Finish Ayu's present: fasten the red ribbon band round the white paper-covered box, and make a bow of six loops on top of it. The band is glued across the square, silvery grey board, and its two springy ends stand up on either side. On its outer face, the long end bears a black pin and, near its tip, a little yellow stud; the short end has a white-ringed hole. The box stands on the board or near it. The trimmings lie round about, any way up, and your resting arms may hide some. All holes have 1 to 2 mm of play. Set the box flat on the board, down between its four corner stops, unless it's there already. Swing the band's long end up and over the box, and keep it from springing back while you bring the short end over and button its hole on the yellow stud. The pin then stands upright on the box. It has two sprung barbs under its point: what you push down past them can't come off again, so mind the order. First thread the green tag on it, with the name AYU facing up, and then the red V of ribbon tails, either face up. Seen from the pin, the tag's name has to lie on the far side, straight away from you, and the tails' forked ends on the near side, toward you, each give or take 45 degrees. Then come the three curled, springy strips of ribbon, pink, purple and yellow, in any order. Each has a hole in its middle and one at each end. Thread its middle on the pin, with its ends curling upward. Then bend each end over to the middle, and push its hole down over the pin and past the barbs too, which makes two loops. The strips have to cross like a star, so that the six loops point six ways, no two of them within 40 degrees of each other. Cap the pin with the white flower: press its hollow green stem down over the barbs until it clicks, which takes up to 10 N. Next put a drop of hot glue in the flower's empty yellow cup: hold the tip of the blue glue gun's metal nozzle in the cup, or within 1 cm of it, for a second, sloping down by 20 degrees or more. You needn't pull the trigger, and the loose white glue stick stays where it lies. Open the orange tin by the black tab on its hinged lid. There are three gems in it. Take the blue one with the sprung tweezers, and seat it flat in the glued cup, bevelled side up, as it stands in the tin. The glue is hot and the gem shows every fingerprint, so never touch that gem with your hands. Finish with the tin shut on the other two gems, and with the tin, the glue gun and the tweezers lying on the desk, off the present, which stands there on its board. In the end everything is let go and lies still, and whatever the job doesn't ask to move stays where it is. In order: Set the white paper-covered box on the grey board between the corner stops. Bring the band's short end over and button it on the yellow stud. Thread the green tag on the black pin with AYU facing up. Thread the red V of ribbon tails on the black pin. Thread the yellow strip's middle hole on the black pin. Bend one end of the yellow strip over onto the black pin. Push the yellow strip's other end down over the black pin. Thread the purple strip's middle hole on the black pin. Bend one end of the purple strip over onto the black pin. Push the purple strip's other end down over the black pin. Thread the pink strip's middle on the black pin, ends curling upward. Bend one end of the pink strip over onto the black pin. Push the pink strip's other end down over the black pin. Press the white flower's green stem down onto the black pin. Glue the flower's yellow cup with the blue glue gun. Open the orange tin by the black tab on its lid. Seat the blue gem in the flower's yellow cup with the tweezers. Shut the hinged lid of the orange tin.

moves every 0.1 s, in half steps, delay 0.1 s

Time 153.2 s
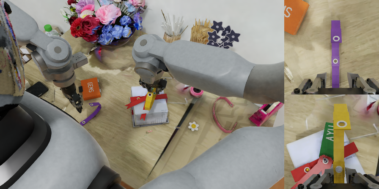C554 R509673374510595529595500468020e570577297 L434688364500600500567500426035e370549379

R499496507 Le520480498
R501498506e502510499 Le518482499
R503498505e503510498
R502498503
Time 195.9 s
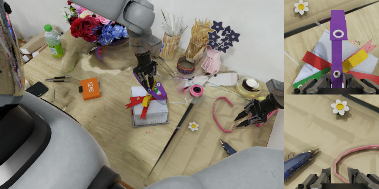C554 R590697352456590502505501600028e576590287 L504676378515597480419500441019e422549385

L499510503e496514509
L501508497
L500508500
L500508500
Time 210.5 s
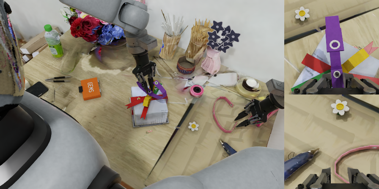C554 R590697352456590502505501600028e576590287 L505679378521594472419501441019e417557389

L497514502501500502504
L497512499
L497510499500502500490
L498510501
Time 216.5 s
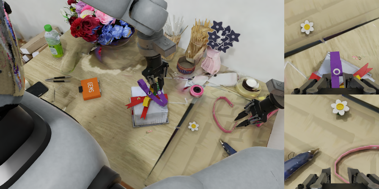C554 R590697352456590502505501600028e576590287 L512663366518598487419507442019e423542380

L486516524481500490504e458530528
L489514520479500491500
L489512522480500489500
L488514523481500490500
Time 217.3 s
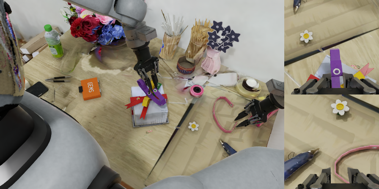C554 R590697352456590502505501600028e576590287 L508668372530588464419503441019e410553388

L494512515489500493500
L497508511494500497490
L498508508495498498490
L498506505494500497504
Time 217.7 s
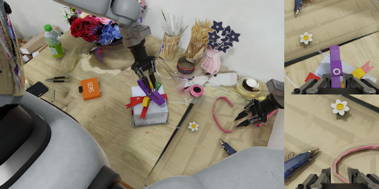C554 R590697352456590502505501600028e576590287 L507670374532585459419502441019e408558390

L498510508493500495500
L498508508493500495500
L499508507494500497500
L499506507495500496500
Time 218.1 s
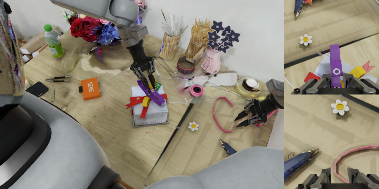C554 R590697352456590502505501600028e576590287 L507672375535582454419501441019e407561392

L500504504
L500504504496500498500
L500506504494500497490
L499508507494500497490
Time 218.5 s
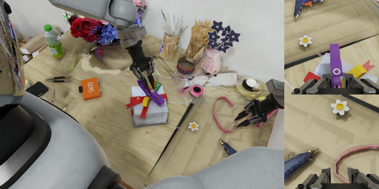C554 R590697352456590502505501600028e576590287 L507673375536580452419501441019e406563392

L499506507495500496504
L500504504495500496500
L499506507494498497500
L499506507494500497500
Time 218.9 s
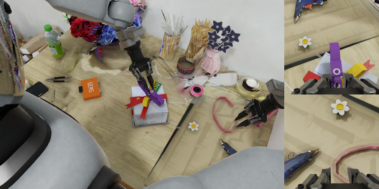C554 R590697352456590502505501600028e576590287 L506674376538576448419500441019e406566393

L499506507
L502502503
L502500503499500498490
L501498502499500498504
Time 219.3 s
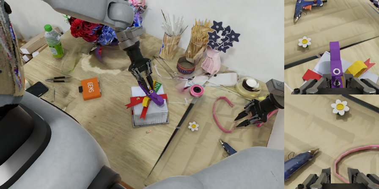C554 R590697352456590502505501600028e576590287 L506675376539575446419500442019e406568394

hold
hold
L503498501500500500490
hold
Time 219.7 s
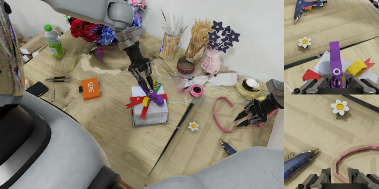C554 R590697352456590502505501600028e576590287 L506675376539575446419500441019e406568394

L501498502500500500504
hold
hold
L499500503
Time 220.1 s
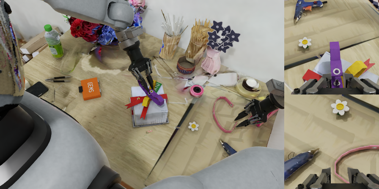C554 R590697352456590502505501600028e576590287 L506675377539575446419500441019e405568394

L497500506
L495502507
L493502508
L491504508
L491504508
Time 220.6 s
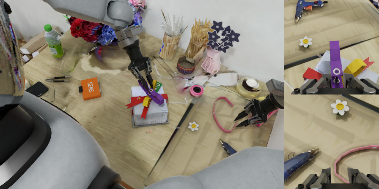C554 R590697352456590502505501600028e576590287 L505675378539575446419500441019e405569394

L491504508
L491504508
L492504507
L495504503
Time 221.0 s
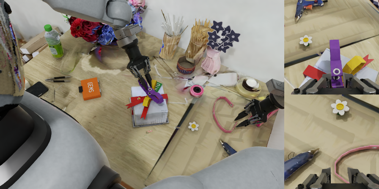C554 R590697352456590502505501600028e576590287 L504675379539575446419500441019e404569394

L497508502500500500490
L497512502500500500504
L497510502
L496510500
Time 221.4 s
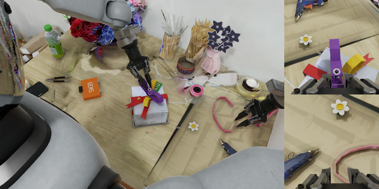C554 R590697352456590502505501600028e576590287 L504676379539575446419500441019e404569394

L497512499500500500490
L497510499
L496510500501500502504
L496512500
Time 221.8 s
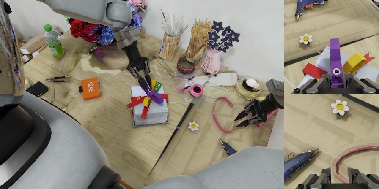C554 R590697352456590502505501600028e576590287 L504677379539575446419501441019e405570394

L497512499
L496512500
L496514500
L496516500
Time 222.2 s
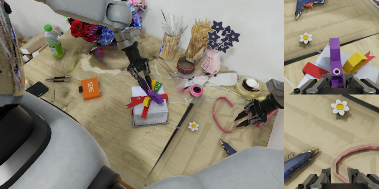C554 R590697352456590502505501600028e576590287 L504678379539575446419501441019e405570394

L496514500
L496514500
L496516500
L496516500
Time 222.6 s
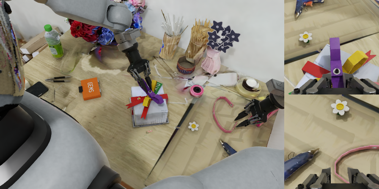C554 R590697352456590502505501600028e576590287 L505680379540575446419501441019e406571394

L496514500
L496514500
L495514498
L495516498
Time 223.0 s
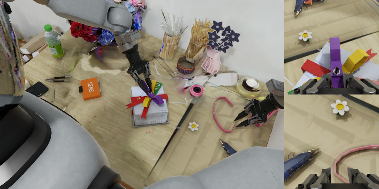C554 R590697352456590502505501600028e576590287 L505682379540575447419501441019e406572394

L495514498
L495512498
L496508500
L496506500
